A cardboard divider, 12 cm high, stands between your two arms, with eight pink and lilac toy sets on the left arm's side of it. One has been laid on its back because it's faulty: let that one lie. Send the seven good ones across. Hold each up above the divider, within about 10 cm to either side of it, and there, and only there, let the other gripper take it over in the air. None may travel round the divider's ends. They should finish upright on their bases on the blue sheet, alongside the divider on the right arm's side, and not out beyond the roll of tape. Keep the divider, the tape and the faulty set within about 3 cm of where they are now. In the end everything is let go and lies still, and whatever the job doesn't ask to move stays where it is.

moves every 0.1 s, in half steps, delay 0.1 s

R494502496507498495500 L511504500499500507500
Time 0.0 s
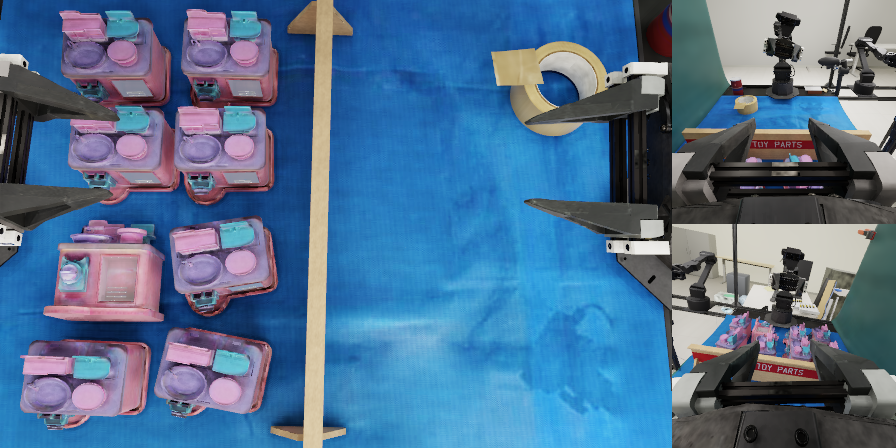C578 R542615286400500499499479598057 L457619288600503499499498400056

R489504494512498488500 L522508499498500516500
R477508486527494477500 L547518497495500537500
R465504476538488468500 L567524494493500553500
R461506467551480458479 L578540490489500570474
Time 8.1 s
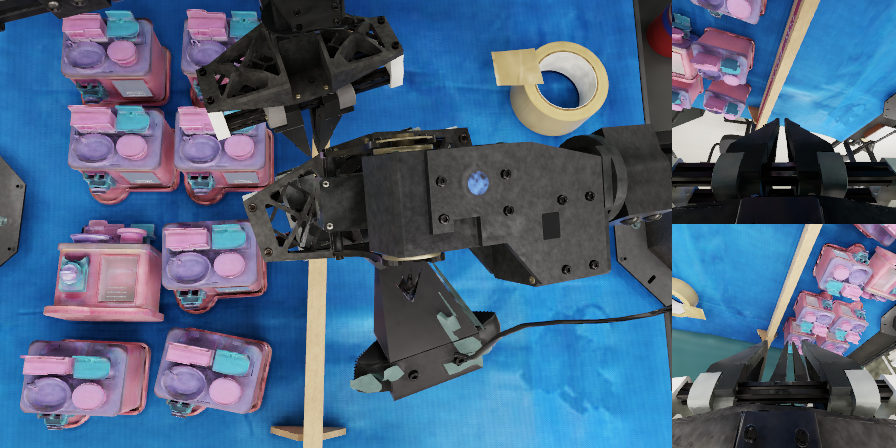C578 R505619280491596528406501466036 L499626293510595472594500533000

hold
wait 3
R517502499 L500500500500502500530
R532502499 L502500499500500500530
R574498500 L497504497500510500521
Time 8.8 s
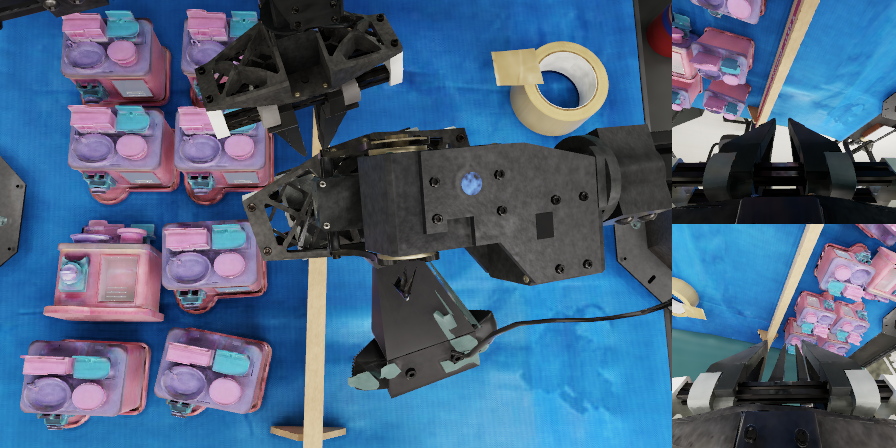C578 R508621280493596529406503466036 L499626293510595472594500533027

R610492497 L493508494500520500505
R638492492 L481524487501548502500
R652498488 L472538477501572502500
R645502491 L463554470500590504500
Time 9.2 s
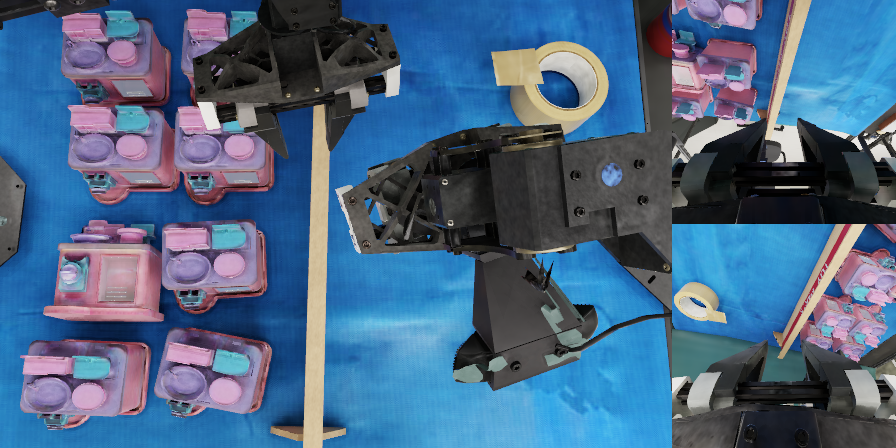C578 R528620281491595529406501467036 L496627293506595471600497509030

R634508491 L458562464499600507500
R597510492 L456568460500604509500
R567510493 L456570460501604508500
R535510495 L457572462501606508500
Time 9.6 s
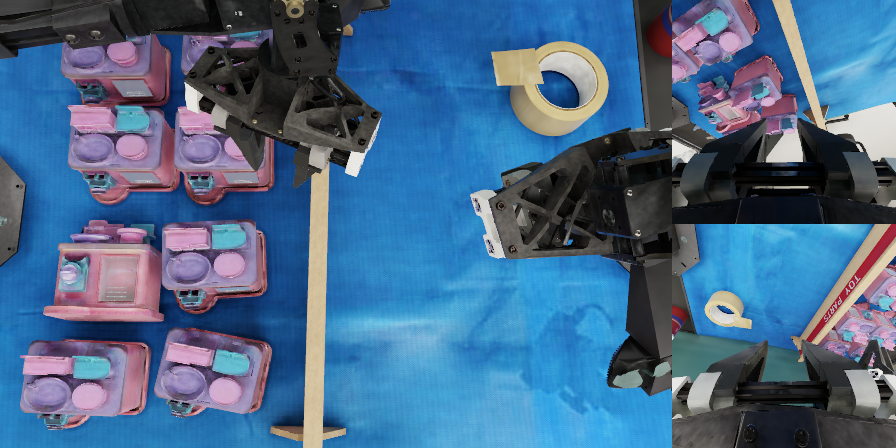C578 R546620280490595528406500466036 L489637287486596475580497441030

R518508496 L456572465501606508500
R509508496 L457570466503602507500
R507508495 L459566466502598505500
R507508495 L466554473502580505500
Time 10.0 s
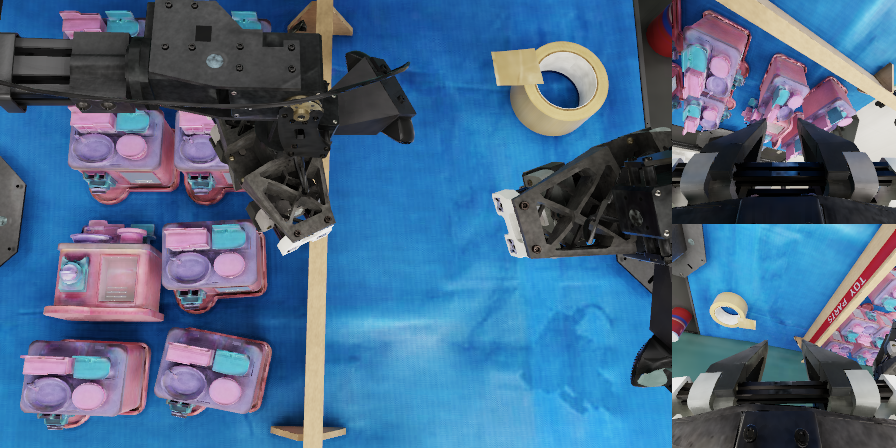C578 R548620280490595528406500466036 L482647282473596490531498405030

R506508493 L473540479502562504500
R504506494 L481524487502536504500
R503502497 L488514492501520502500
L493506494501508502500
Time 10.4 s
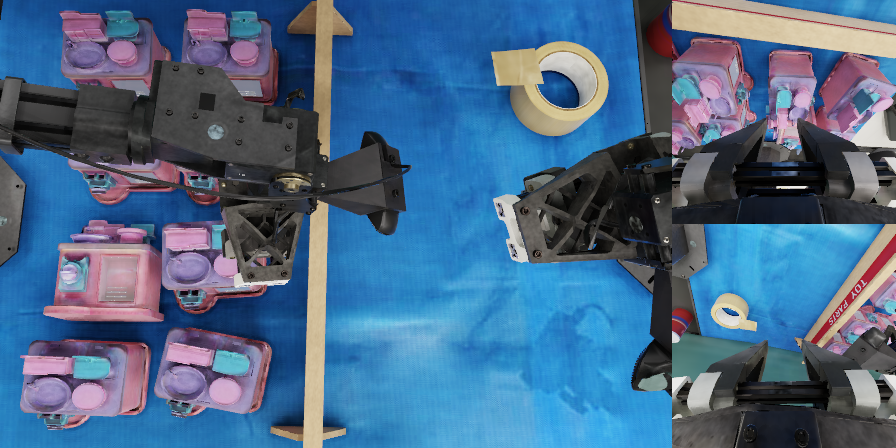C578 R548620279491596528406501466036 L480651280471595496510499401030

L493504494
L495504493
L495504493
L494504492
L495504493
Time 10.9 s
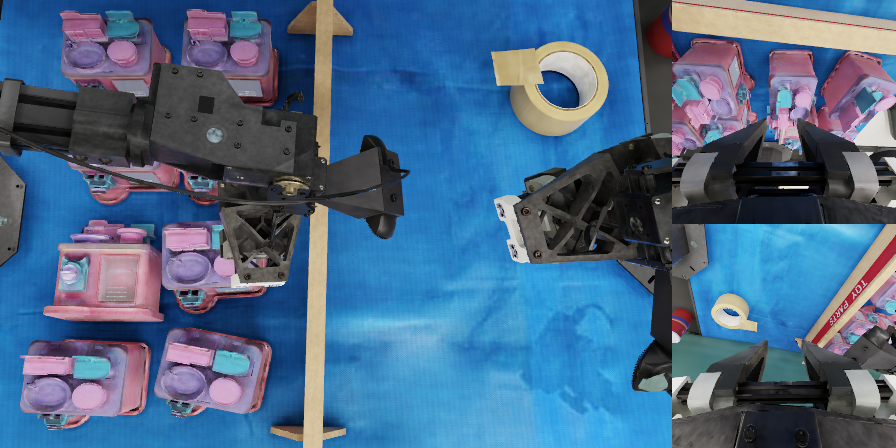C578 R548621279491596528406501466036 L480651280470595496510499400030

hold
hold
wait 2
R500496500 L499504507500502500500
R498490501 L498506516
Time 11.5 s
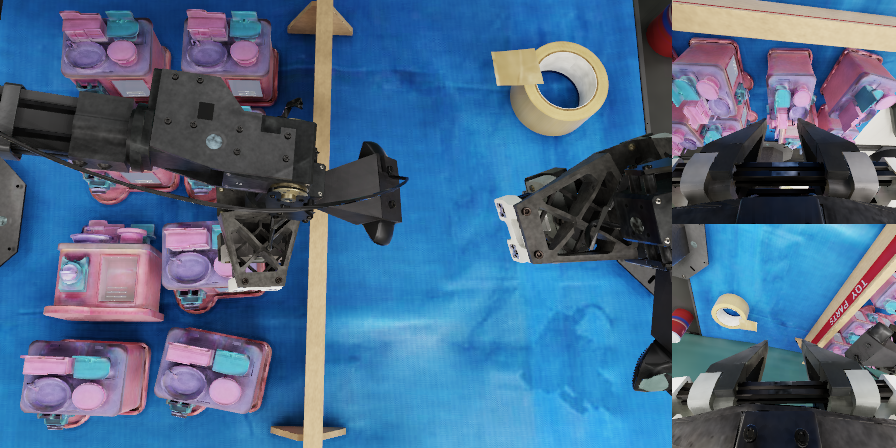C578 R548620279491596528406501466036 L479651280470595497508499400030

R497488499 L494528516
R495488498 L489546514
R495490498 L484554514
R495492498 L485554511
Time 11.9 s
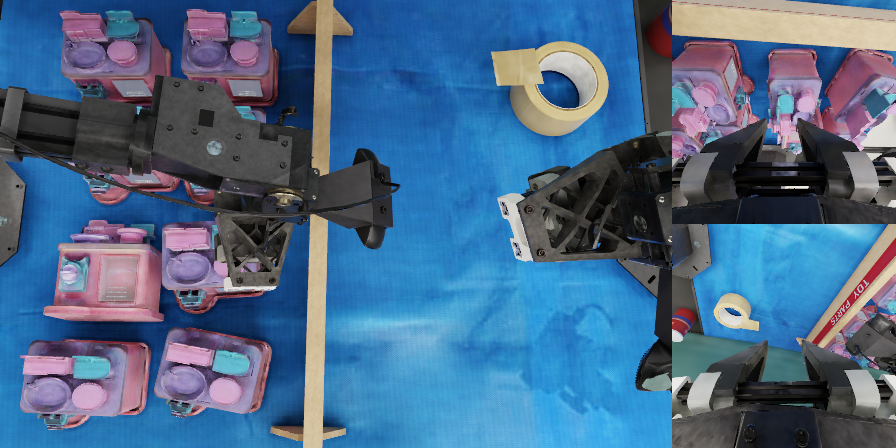C578 R549620280492596528406502467036 L477659281469595497506499400030

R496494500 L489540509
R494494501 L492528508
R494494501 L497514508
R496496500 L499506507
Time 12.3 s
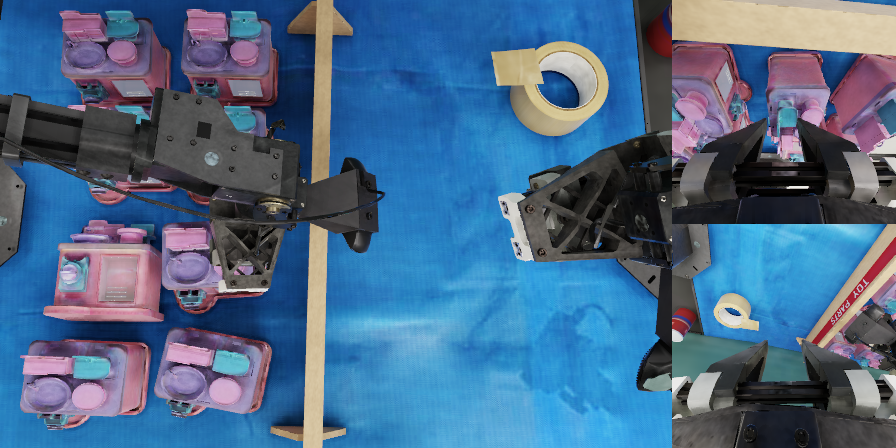C578 R549619280491596528406501467036 L476663281470595497507499400030

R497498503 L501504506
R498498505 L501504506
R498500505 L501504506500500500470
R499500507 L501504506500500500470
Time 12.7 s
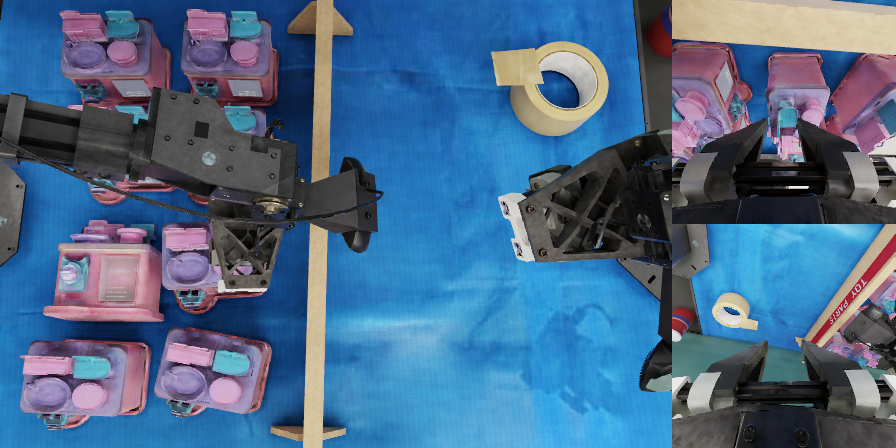C578 R548619279491596528406501466036 L476663281470595497506499400010

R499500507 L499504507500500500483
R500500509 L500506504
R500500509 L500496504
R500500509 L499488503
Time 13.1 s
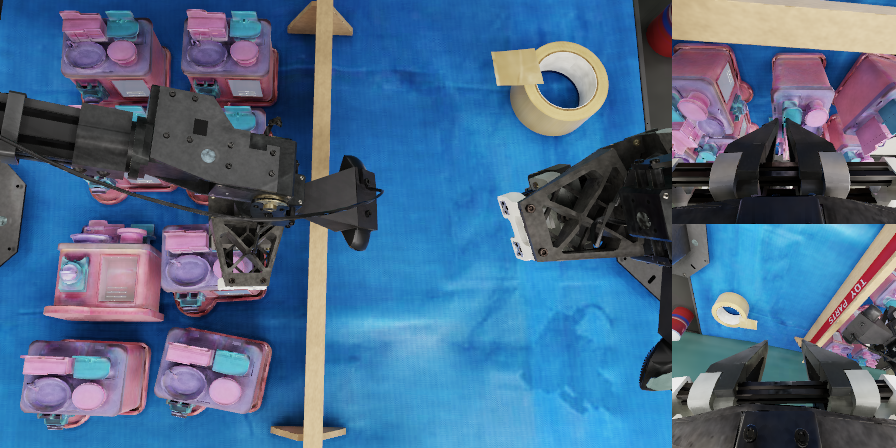C578 R548619280491596528406501465036 L476663281471596497506499400002

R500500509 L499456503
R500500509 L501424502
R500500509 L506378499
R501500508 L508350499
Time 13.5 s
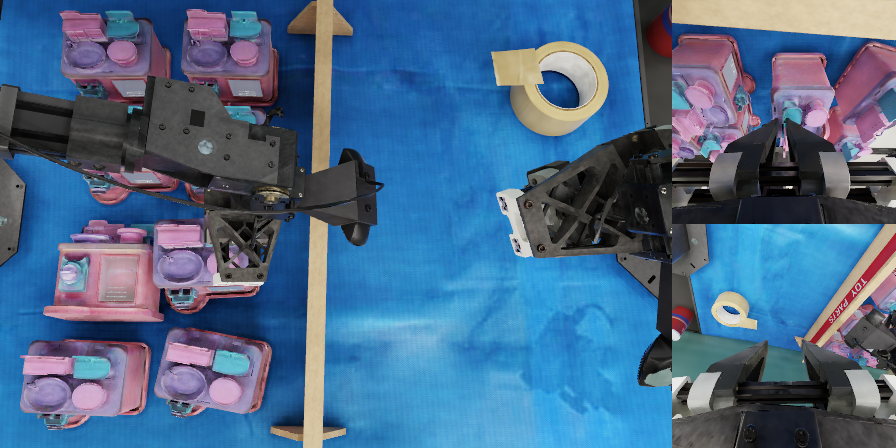C578 R548619281491596528406501466036 L475651282468595497506499400002

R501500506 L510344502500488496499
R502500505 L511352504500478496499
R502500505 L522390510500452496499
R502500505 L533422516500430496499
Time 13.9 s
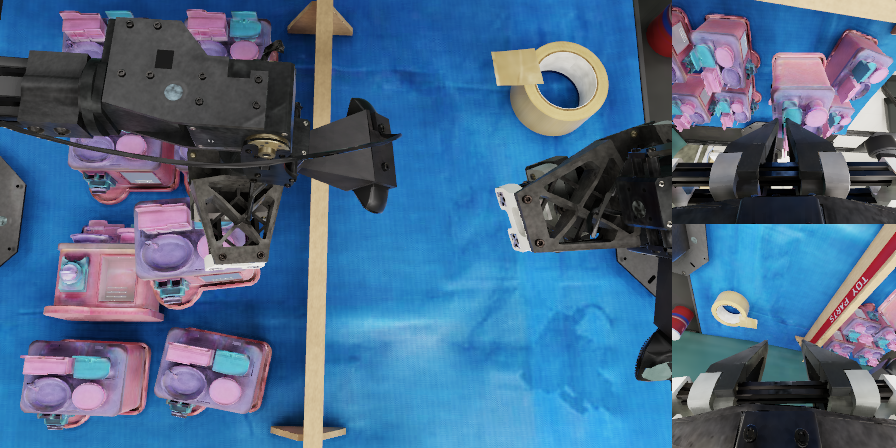C578 R548619281491596528406501466036 L477631283470595494520500402002

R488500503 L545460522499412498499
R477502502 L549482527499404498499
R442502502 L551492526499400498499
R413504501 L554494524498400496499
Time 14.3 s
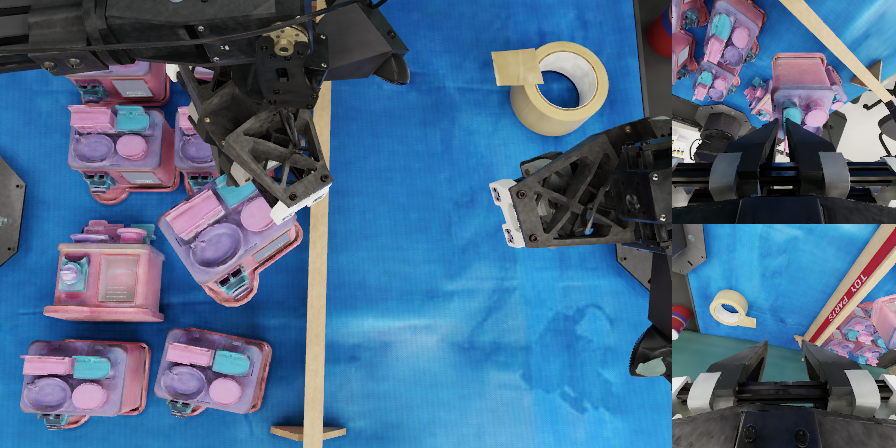C578 R544619282491596528406501466036 L484627287478595479573502431002

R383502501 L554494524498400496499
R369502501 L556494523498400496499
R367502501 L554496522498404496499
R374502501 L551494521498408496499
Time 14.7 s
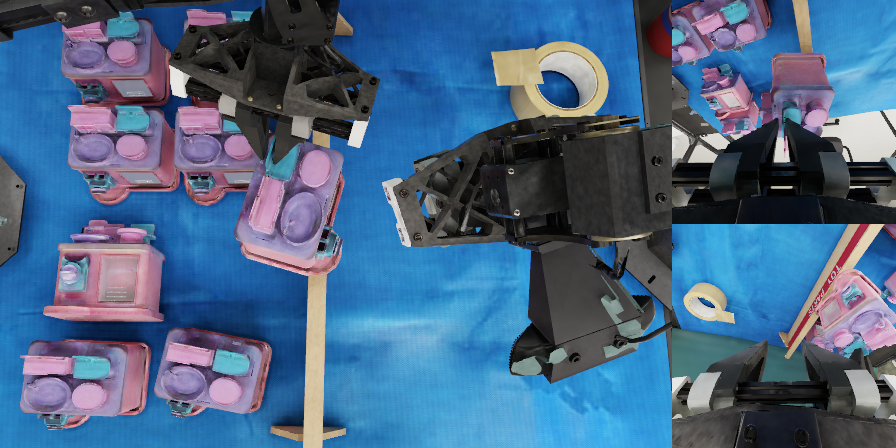C578 R520619282491596528406501466036 L493627293498596471600501497002

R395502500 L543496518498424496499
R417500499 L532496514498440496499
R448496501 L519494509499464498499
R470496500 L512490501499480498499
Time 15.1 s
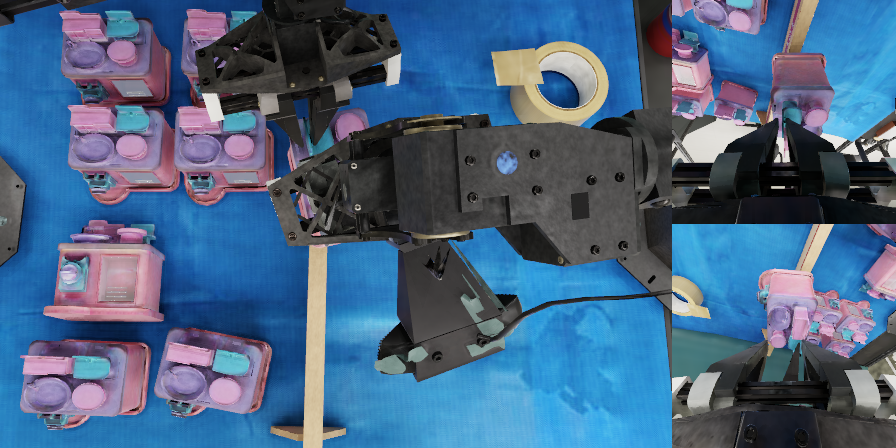C578 R507620282491596528406502466036 L498627296508595471595501530002

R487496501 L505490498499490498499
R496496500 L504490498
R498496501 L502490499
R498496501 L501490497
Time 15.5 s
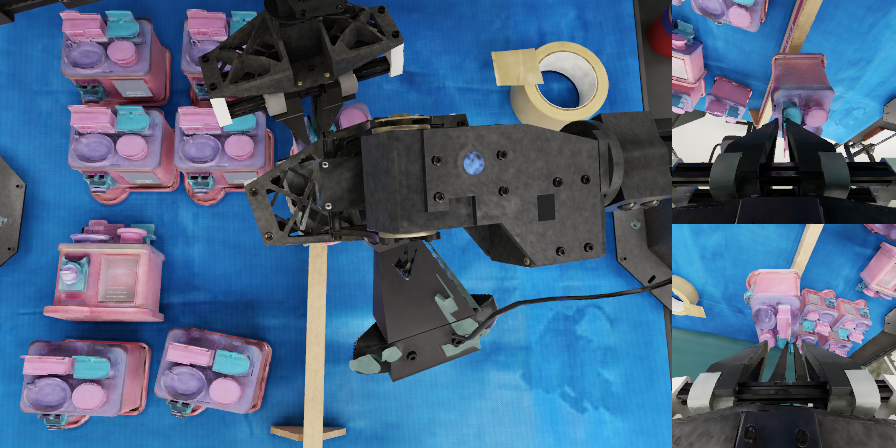C578 R506620282491596528406502466036 L499627296509595471594501533002

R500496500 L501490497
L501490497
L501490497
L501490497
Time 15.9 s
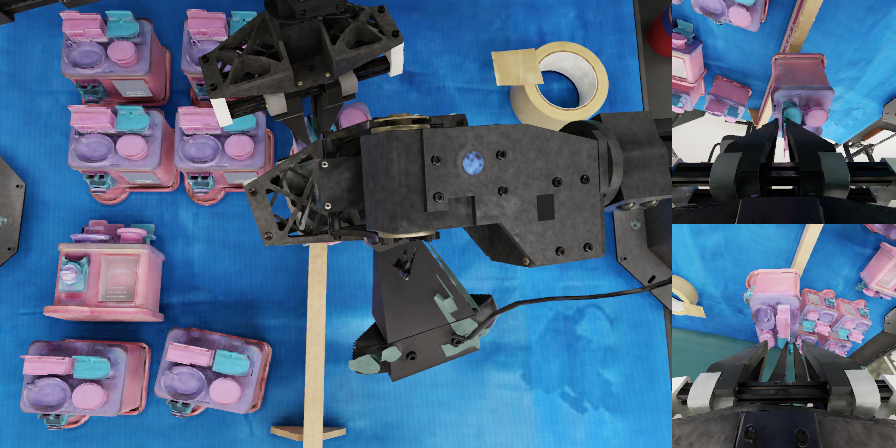C578 R506620282491596528406501466036 L499627296509595471594501534002

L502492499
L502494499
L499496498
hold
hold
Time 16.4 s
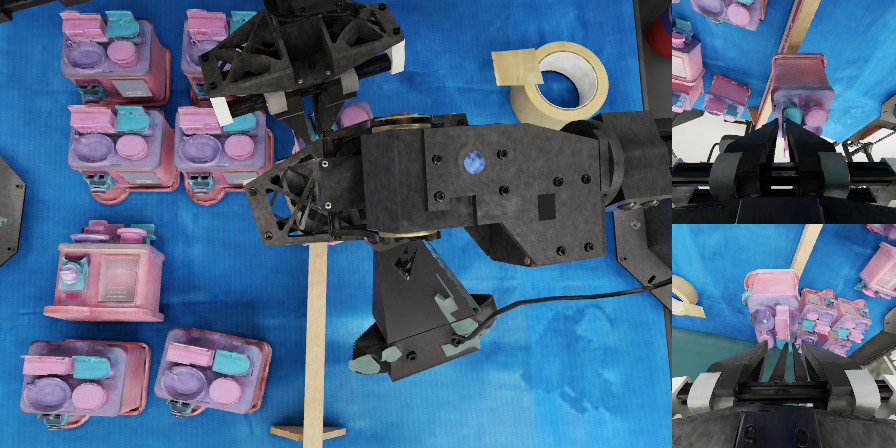C578 R506620282491596528406501466036 L499626296510595471594500534002

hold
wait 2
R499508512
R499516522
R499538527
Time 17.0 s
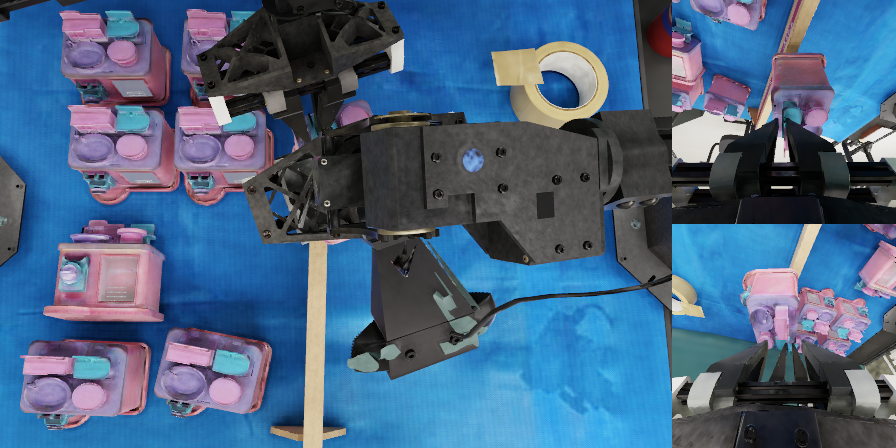C578 R505621284491595528406501466036 L499626296510595471594500534002

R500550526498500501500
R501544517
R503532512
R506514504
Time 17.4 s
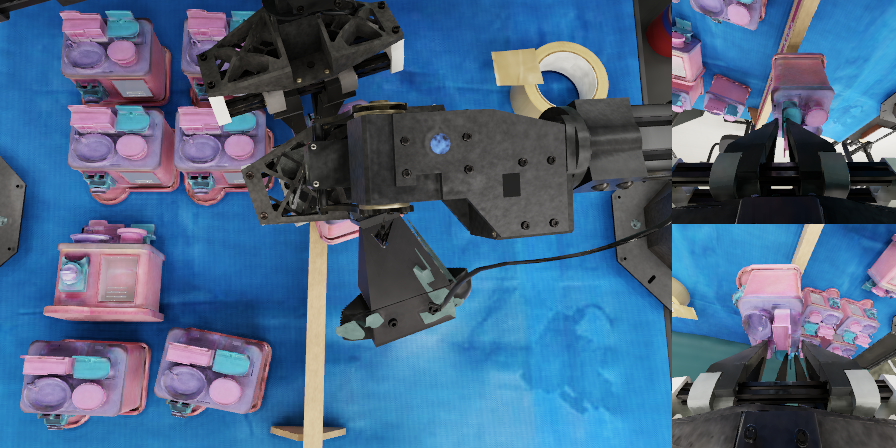C578 R504630288491596528406501466036 L499626296510595471594500534002

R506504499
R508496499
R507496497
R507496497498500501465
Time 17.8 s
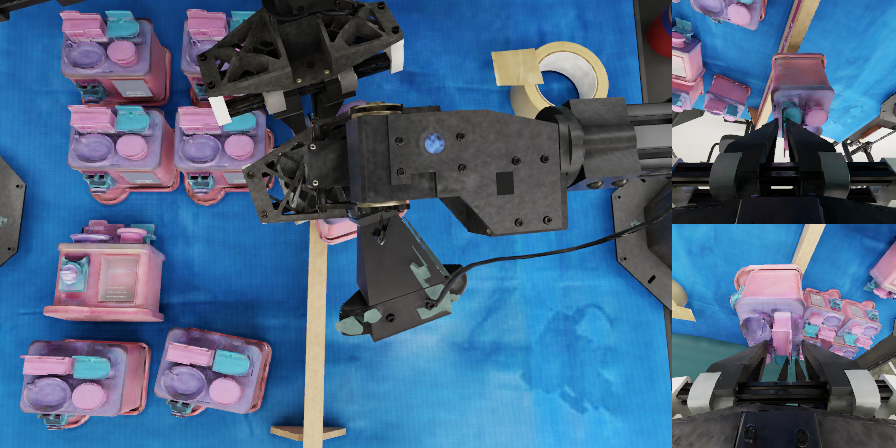C578 R504630288491596528406501466029 L499626296510595471594500534002

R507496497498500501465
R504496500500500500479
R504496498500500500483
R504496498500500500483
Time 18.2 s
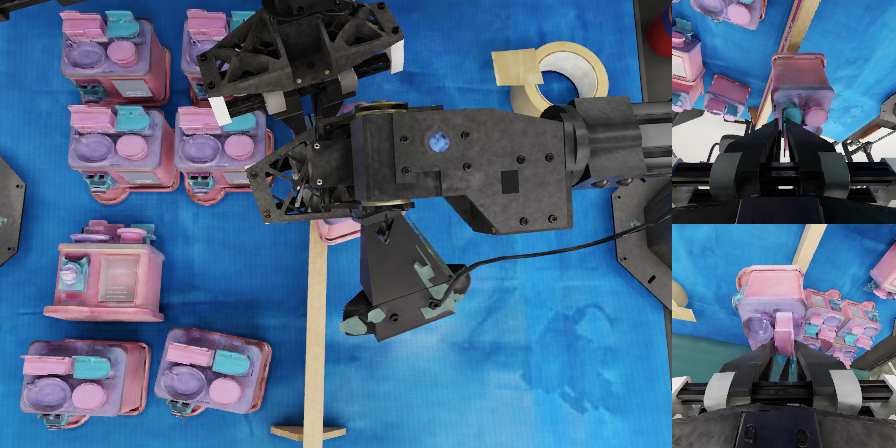C578 R504630288491596527406501466018 L499626296510595471594500534002

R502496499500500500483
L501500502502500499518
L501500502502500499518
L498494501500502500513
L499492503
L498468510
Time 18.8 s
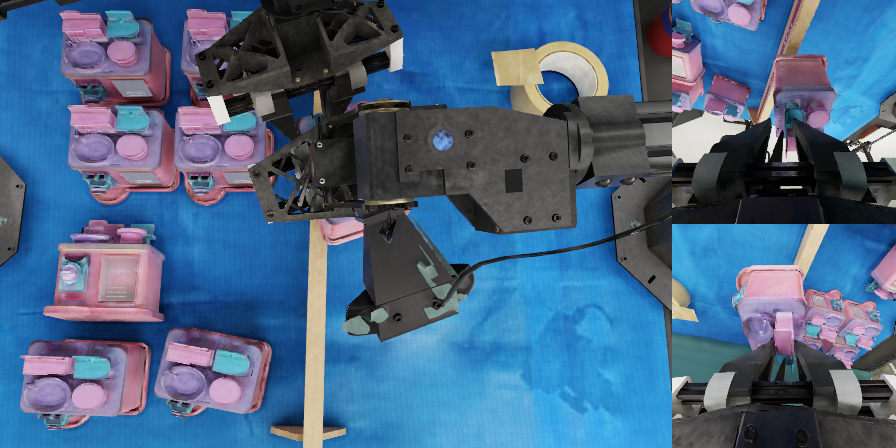C578 R505630288491596527406501466018 L498625296510595472594500533019

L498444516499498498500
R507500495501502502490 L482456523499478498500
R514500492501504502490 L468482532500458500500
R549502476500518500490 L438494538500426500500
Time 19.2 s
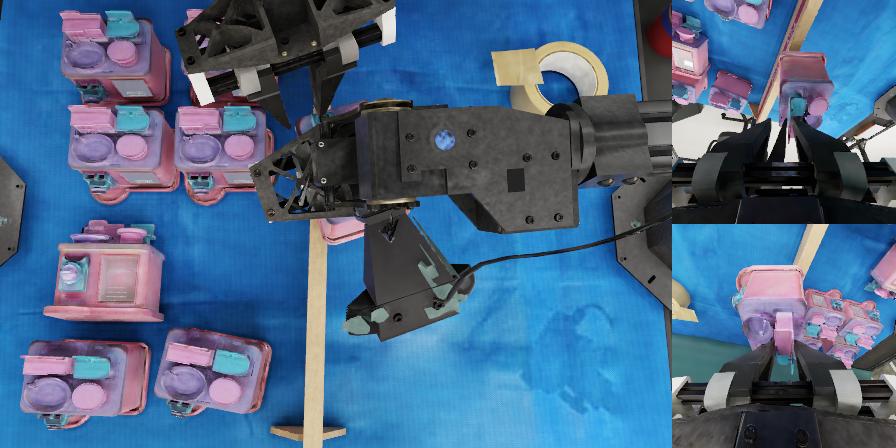C578 R507629288491596528405500469018 L493618299515595473587500549019

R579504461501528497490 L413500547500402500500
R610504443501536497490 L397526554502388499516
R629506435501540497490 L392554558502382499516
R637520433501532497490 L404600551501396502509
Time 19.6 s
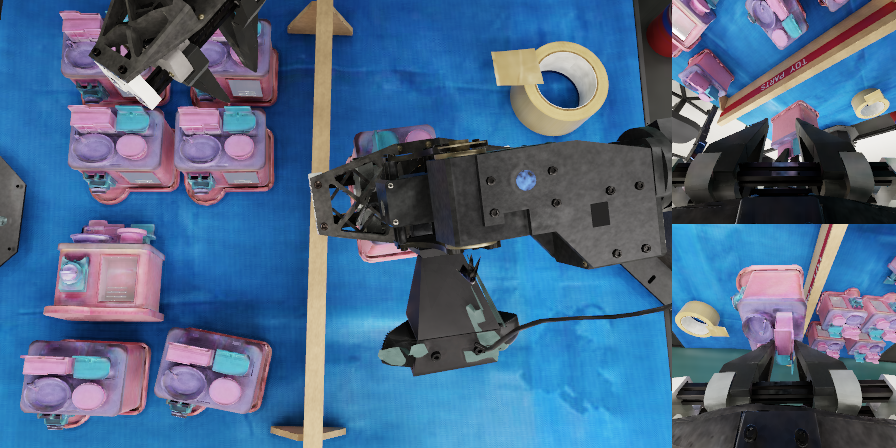C578 R522629280496596529400499490018 L477620306528595487543500591034

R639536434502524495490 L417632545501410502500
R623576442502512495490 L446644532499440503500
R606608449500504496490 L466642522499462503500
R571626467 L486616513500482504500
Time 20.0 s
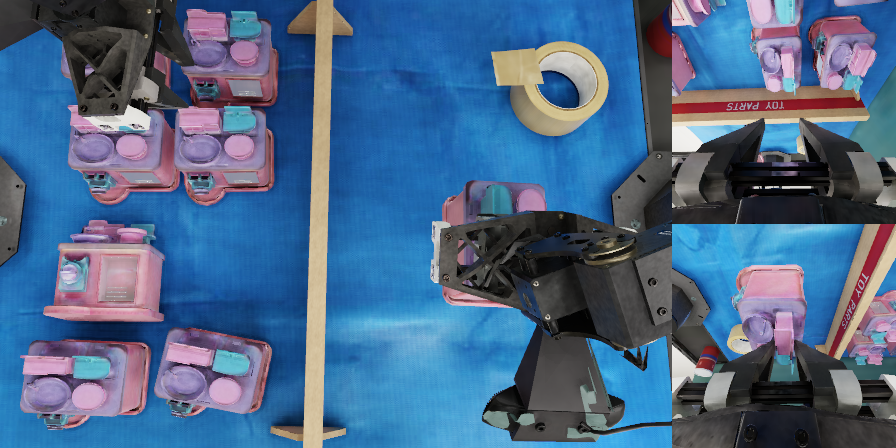C578 R546640269499596529400499502018 L466643311532595501500500600035

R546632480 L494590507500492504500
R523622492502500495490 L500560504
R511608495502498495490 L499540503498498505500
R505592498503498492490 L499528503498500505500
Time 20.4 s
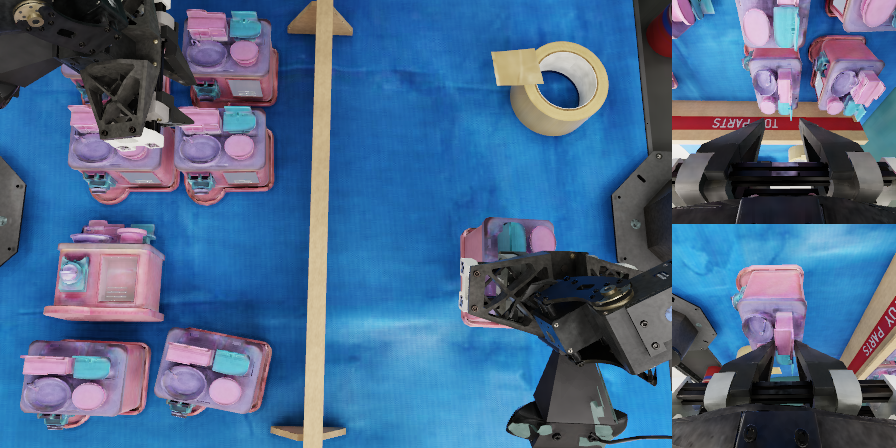C578 R550657267498596528400498501018 L465650312533594502498499600035

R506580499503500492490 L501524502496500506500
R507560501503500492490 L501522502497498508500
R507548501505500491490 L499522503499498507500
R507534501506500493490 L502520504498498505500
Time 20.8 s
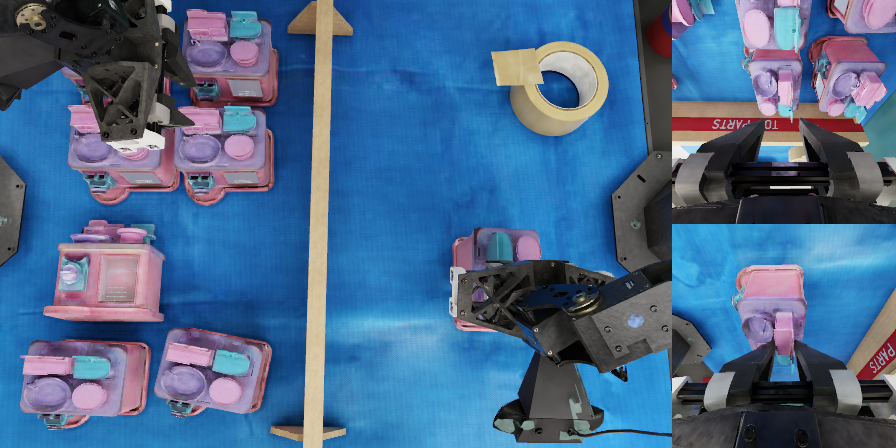C578 R550663267498596528400498501018 L465651312532595502497499600035

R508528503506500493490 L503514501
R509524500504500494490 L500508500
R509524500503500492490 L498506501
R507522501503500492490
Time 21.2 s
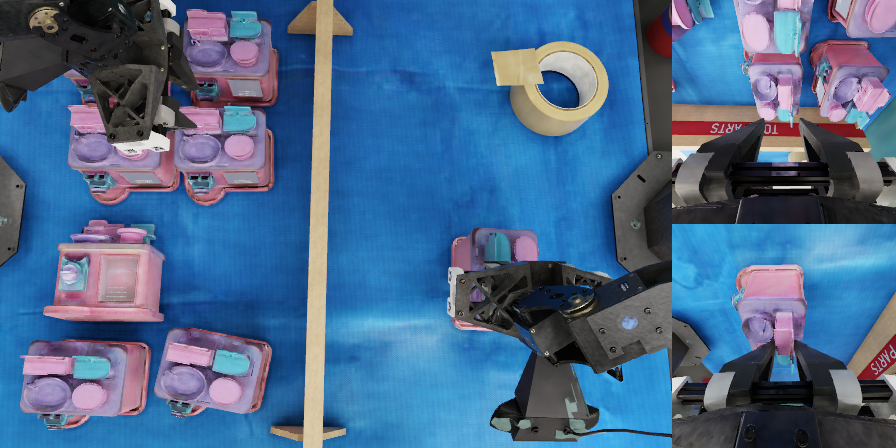C578 R550664267498596528400497501018 L465652312531595501497500600035

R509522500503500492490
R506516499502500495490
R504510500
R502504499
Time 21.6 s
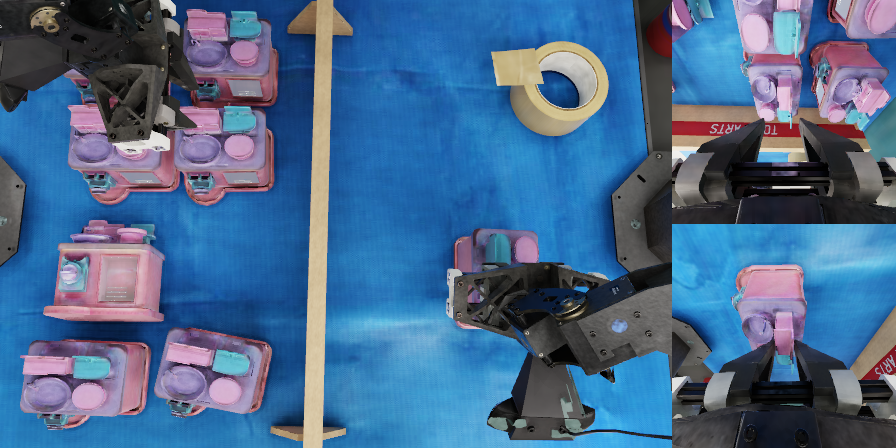C578 R551667267501596530400500501018 L465653312531595501497500600035

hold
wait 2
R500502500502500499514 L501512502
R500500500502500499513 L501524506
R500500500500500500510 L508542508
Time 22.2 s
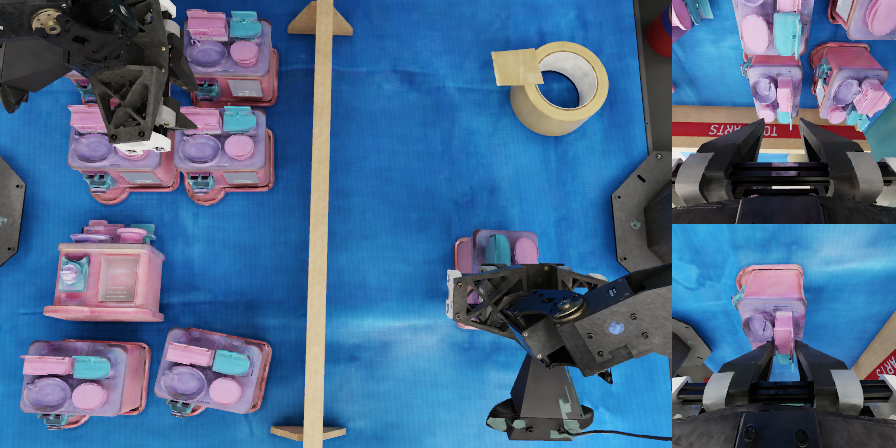C578 R551667267501595530400501501029 L465655313530595501496500600035

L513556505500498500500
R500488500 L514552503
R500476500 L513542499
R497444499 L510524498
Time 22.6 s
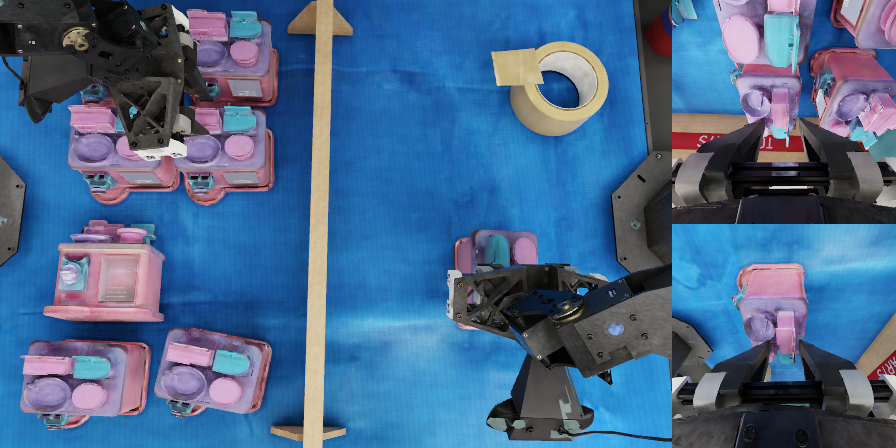C578 R552666268503595531400502502030 L467664314530595501495500600035

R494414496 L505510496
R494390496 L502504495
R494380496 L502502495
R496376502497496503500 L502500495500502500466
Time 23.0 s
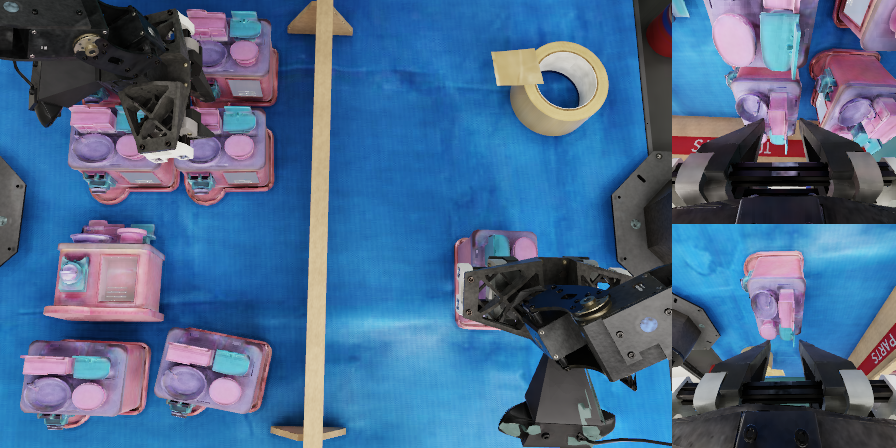C578 R551649268503595531400503502030 L468665314530595502495500600028

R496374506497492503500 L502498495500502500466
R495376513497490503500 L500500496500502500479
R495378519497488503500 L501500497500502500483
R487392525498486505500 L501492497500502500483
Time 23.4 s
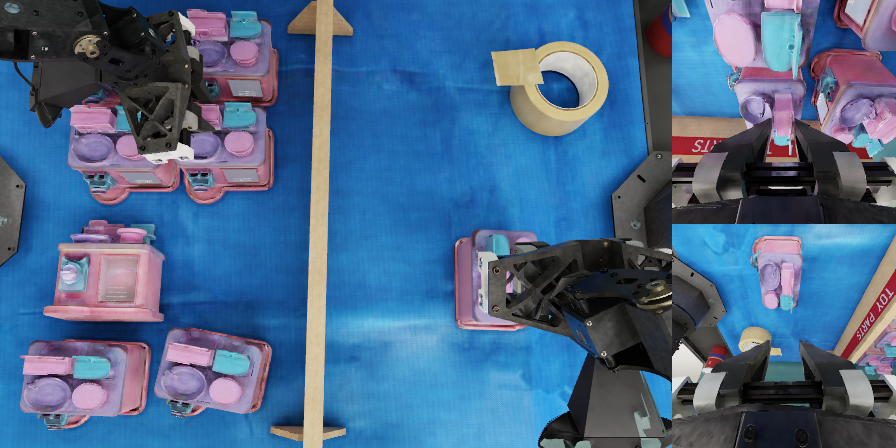C578 R551632268502595531400503495030 L468665314530595501495500600018

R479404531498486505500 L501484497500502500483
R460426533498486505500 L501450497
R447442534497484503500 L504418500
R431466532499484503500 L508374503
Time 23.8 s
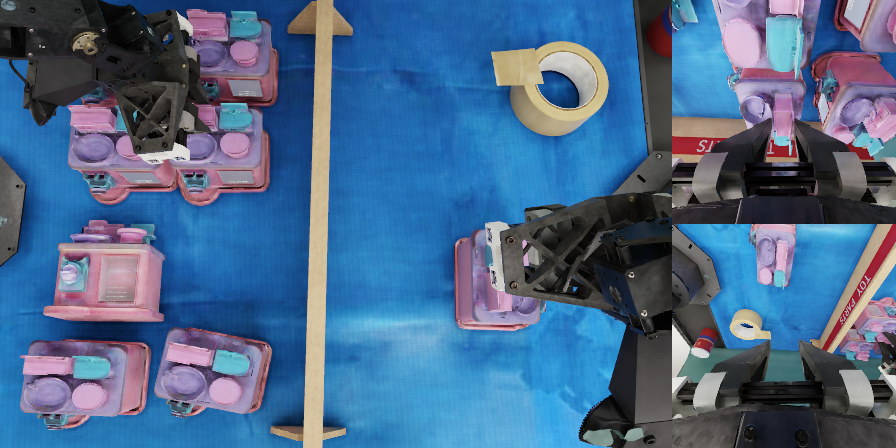C578 R544618274497595530402502483030 L467658313528596500496501600018

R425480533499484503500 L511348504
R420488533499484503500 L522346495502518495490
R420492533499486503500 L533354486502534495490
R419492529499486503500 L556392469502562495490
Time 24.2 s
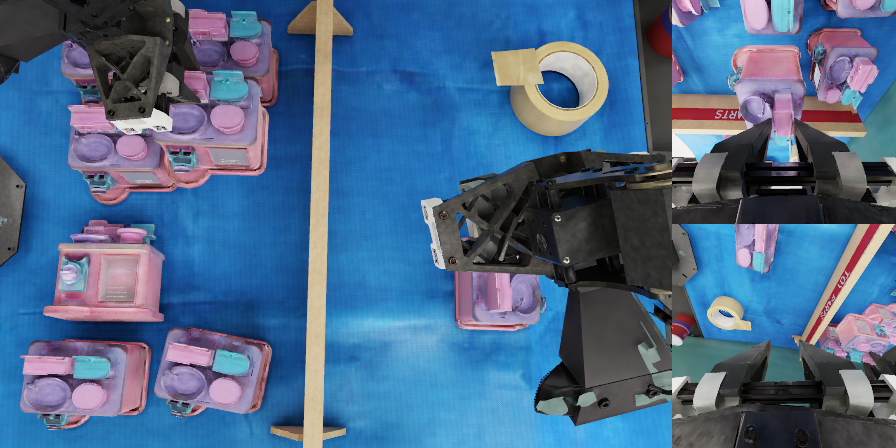C578 R531617278494596529404503473030 L471634312529596497511500599018

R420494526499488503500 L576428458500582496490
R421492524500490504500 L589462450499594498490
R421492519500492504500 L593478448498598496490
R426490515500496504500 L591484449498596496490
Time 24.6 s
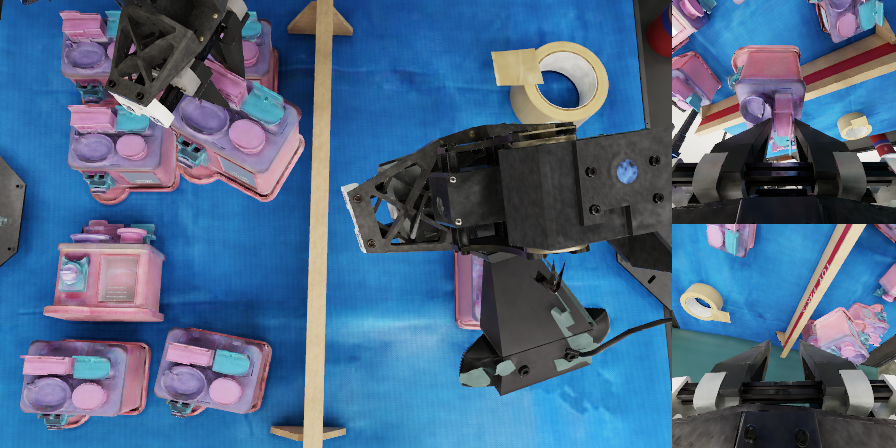C578 R519618281492596528406502467030 L483630305523596483559500581018

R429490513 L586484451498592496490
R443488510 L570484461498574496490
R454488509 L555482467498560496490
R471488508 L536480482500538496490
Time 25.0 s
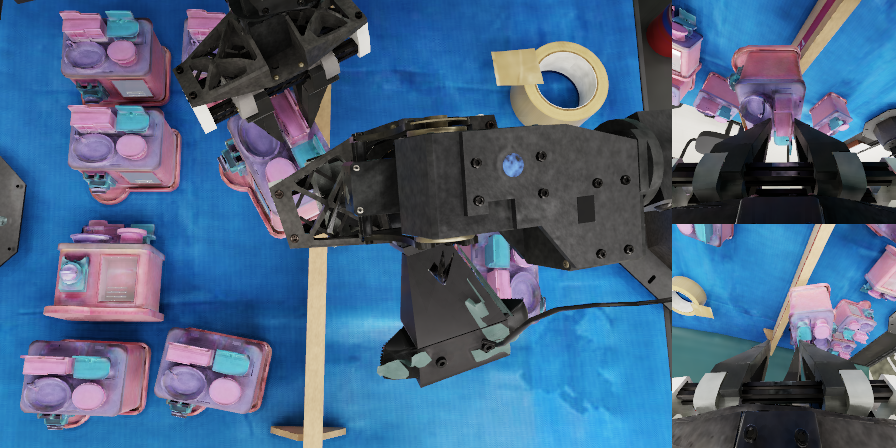C578 R508618281492596528406502467030 L497630297510595472592502540018

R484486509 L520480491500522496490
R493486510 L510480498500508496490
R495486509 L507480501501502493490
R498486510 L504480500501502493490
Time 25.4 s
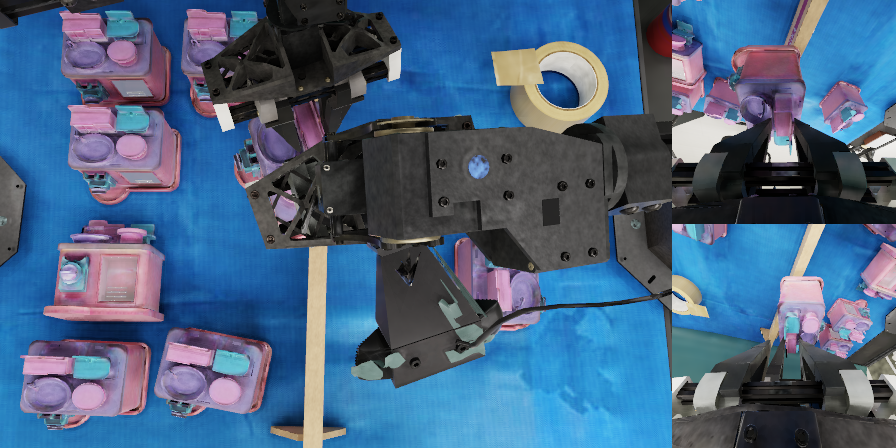C578 R506618281492596528406502467030 L498630296508595471594503534018

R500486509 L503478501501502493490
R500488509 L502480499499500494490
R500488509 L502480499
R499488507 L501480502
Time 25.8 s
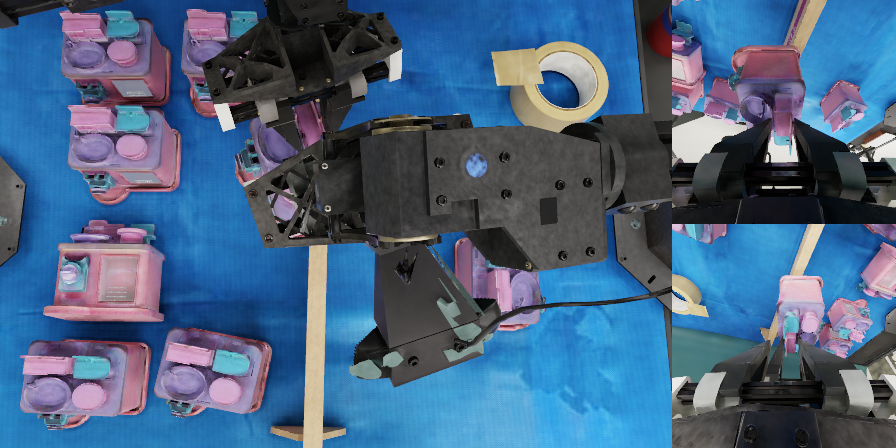C578 R506618282492596528406502467030 L499630296508595471594502534018

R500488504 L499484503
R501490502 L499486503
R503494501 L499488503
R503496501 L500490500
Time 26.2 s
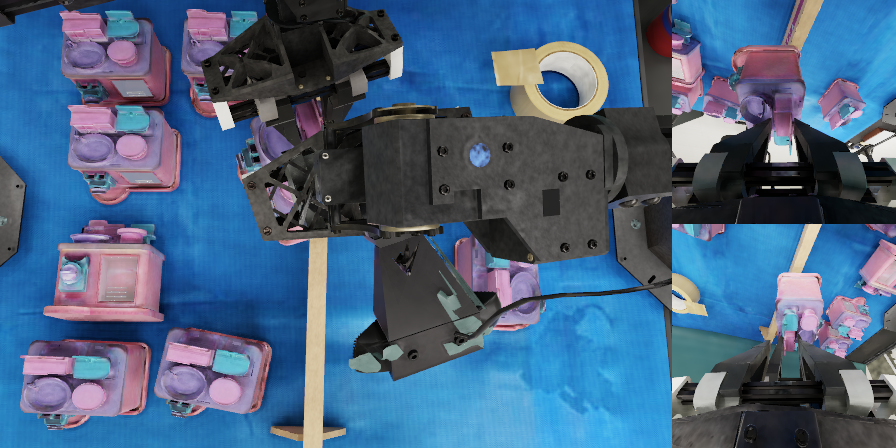C578 R506617282491596528406501467030 L499628296510595471594500534018

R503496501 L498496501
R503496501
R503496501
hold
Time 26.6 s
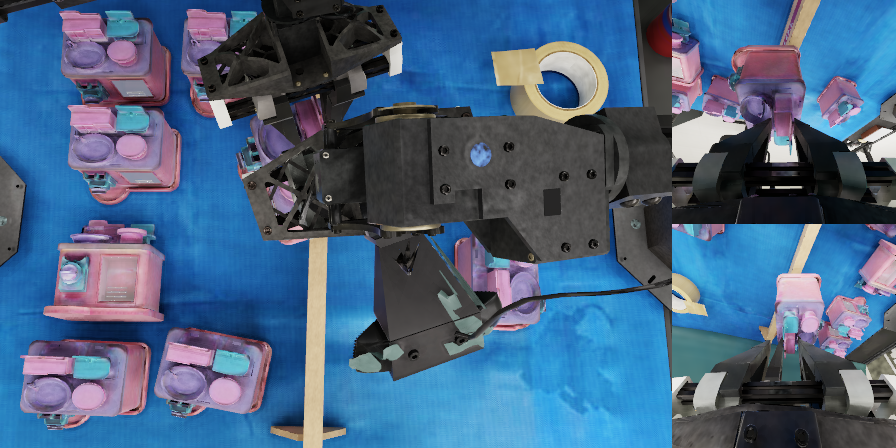C578 R506617283491596528406501467030 L499628296511595471594500534018

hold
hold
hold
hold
